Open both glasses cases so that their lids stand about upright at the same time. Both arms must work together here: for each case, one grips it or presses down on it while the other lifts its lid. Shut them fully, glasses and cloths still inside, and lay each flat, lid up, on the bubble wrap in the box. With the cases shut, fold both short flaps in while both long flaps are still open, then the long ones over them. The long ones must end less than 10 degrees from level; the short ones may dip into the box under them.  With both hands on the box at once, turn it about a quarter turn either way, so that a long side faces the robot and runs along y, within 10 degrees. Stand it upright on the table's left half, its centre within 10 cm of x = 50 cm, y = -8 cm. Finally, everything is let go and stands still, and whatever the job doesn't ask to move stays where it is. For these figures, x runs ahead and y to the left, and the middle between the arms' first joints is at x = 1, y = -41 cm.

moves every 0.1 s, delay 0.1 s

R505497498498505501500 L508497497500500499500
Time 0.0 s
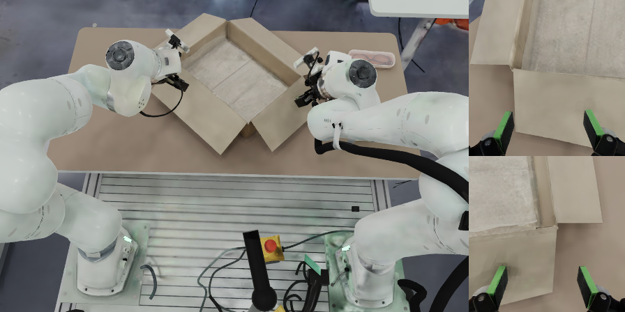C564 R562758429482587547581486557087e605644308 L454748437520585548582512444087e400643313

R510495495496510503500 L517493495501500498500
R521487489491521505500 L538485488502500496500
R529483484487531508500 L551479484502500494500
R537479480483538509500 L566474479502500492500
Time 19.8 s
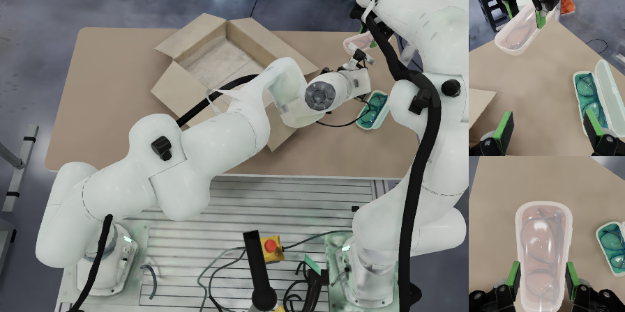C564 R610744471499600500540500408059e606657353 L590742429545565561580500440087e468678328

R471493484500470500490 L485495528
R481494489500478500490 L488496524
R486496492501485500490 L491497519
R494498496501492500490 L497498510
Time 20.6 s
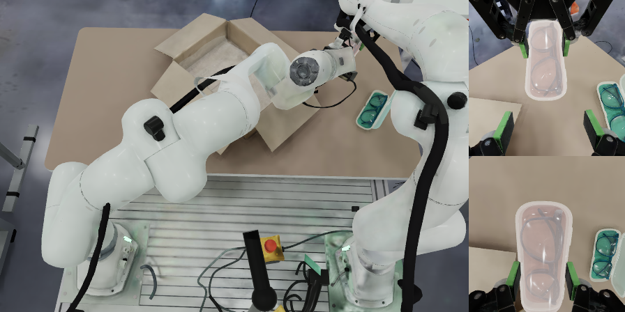C564 R596741464499600500580501439059e604653346 L582739445546565561580500440087e465677337

hold
hold
hold
hold
hold
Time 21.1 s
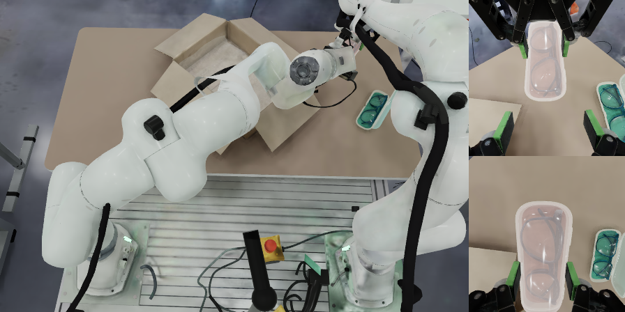C564 R596741464500600500580501439059e604653346 L582739445546565561580500440087e465677337

hold
L501502502500500500491
L502504504500500500491
L505507509501500500493
L508510513
L510512515
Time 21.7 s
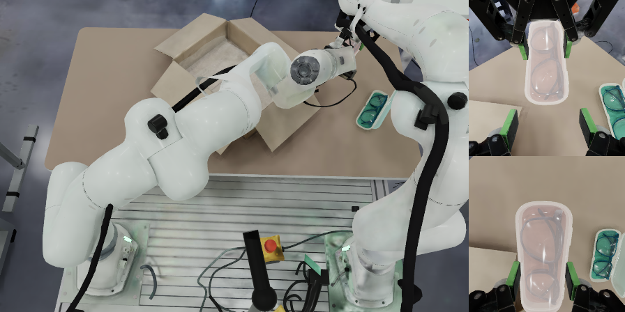C564 R596741464500600500580501439059e604653346 L584741447546565561580500440078e466679339

L510512515
L508507511
L506504507
L503501502500500500467
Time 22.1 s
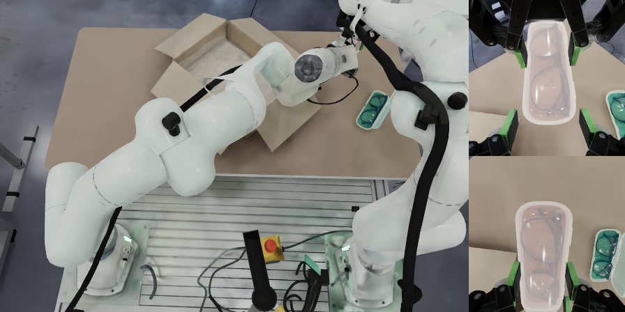C564 R596741464500600500580501439059e604653346 L587745452546564561580500440078e469686343

L501501501500500500467
L500500500500500500470
L500500500500500500480
L500500500500500500487
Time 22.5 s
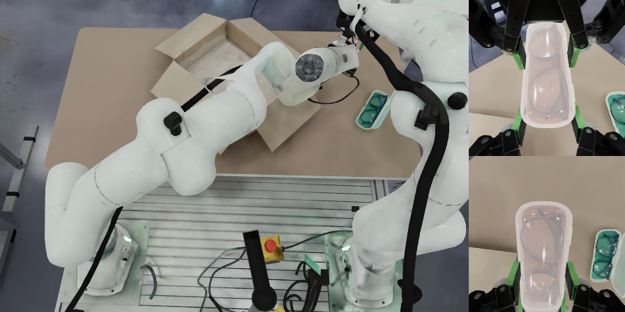C564 R596741464500600501580501439059e604653346 L587745453546564561580500440059e469687344

L500500500500500500487
L500500500500500500487
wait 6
R500500500501500502490
R500499500502500504490
R500497499507500509490
R501496499510500513490
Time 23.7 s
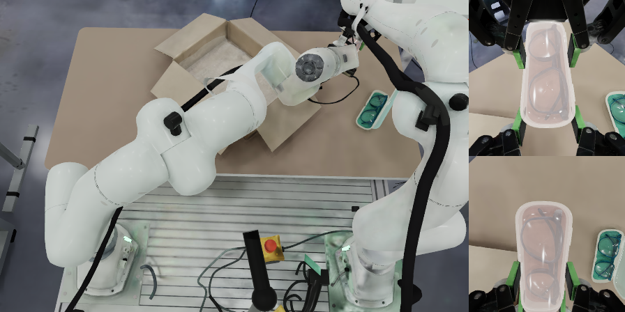C564 R596740464495600503579506439059e605652344 L587745453546564561580500440059e469687344

R501495498513500518490
R501495498515500520490 Le503503495
R502494498516500521490 Le504503495
R503495497516500520490
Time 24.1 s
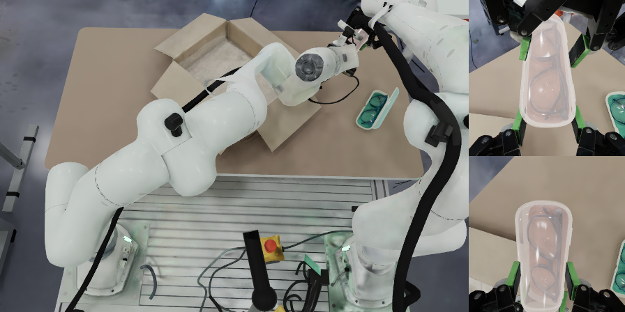C564 R597738464474594519575533443059e607648336 L587745453546564561580500440059e470687344

R502495498516500521490
R502495499516500521490 L498500502
R504495497515500521490
R505495496515500521490
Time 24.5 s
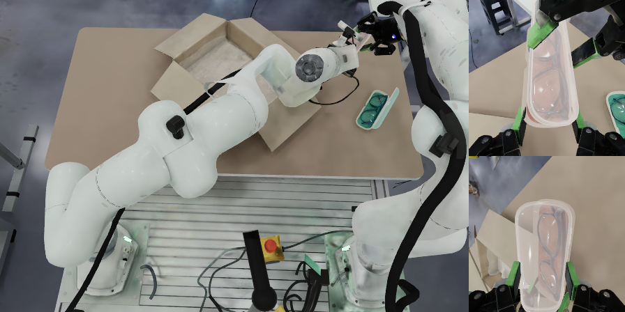C564 R598736463445572542558569456059e609646329 L587746453546565561580500440059e470688343

R505496496516500521490
R505497496516500521490
R505498496515500521490
R505499496515500521490
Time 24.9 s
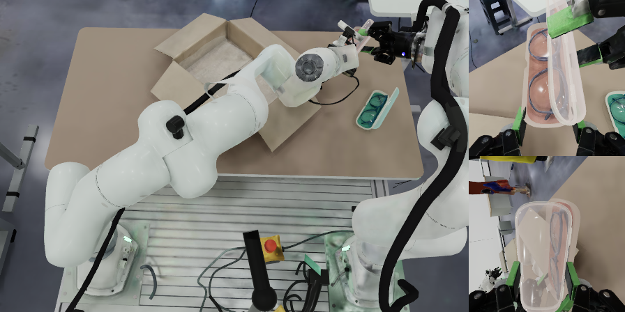C564 R600733461427541555533591476059e612647330 L587746453546565561580500440059e470688343

R506500496514501519490
R505500496512500518490
R504501497509500513490
R503501498506500509490
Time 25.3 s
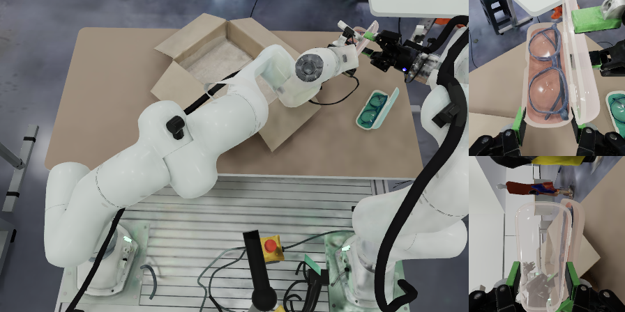C564 R601733460420508560507600495059e616650337 L587746453546565561580500440059e470688343

R502501499502500504490
hold
hold
R501501499
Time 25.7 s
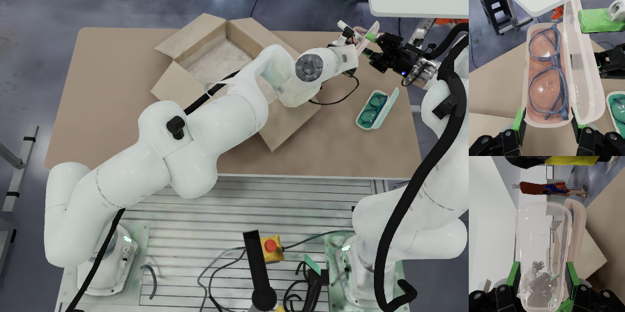C564 R602733460420501560501600499059e617651341 L587746453546564561580500440059e470688343

R501501499
R501501499
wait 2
R499501500498500497490
R499501501496500494490
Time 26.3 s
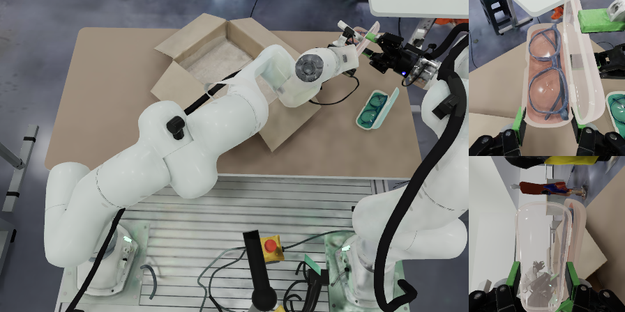C564 R602733460420502560501600499059e617651340 L587746453546565561580500440059e470688342

R497501502492501488490
R496501503489501484490
R495503504485500479490
R494503504484500478490
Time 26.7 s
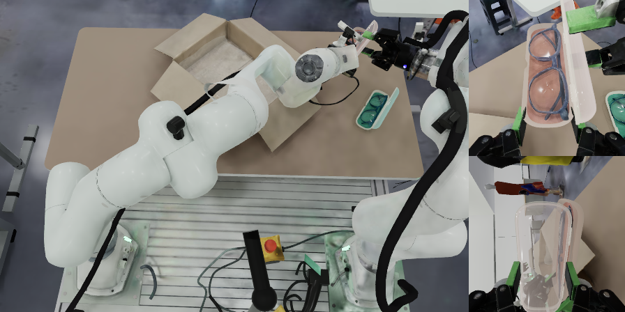C564 R601733460422519559515598488059e614649335 L587746452546564561580500440059e470688342

R495505504483500477490
R495505503483500477490
R496506503483500477490
R496506502484500477490
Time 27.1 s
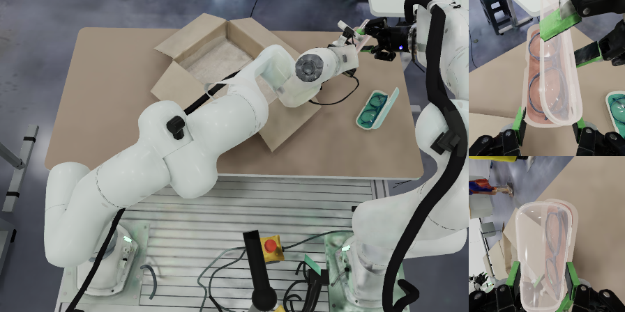C564 R599734462434557549545582465059e610646328 L587746453546565561580500440059e470688343

R497507502483500477490
R497508502483500477490
R497508502482500477490
R498508501483500477490
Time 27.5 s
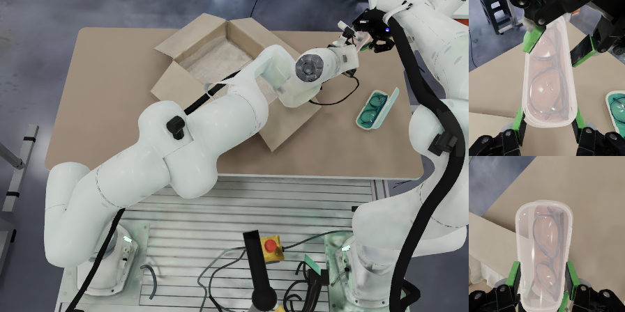C564 R597737463462588529570548447059e607647332 L587746452546565561580500440059e470688342

R499507501483500478490
R499507501483500479490
R499506500486500482490
R499504500489499486490 L500498501e503503496
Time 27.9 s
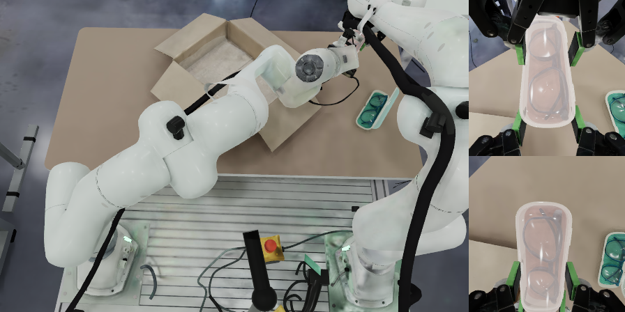C564 R597740464492600506579510439059e605651342 L587746452546565561580500440059e470688342

R500502500494500492490 L500498501500500500529e503503496
R500502499496500496490 L501499500500500500529
L499498500501501500528
R498500501 L499499496500500499519
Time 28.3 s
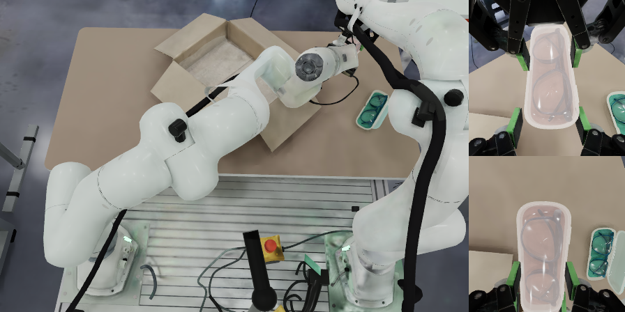C564 R597741463504600497579495439059e603654348 L587745453546564561580500440073e471688341

R498496504502499501490 L496498487499501500510
R498493506502499502490 L493496479
R500491506502499503490 L493494470
R501491507502499504490 L495496465
